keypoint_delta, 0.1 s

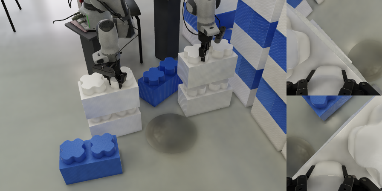R -190 987 1124, 0 100 0, -88 0 47, 55. L 296 959 1297, 6 100 -5, -45 -2 -89, 55. Camera 1367, -3 69 72, 100 5 0

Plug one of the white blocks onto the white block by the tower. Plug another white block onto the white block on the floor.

R500498501467500519535500482 L507531487519501540485498468
